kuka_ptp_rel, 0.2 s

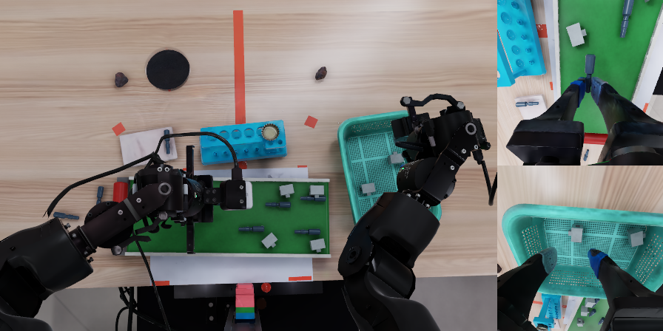R joints 34 2 39 58 -10 -44 -78, 304 -286 66, 5 -1 -100, -98 -18 -5, 40. L joints -38 -36 73 92 -38 -33 60, 227 63 82, 0 -24 -97, -100 0 0, 7. Camera 159 3 856, 16 -2 -99, -3 -100 1

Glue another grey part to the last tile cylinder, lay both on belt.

R: PTP_REL {A1 4.86, A2 -0.19, A3 7.17, A4 -6.52, A5 -5.52, A6 0.02, A7 3.86}
R: GRIP(41.3)
L: GRIP(0.0)
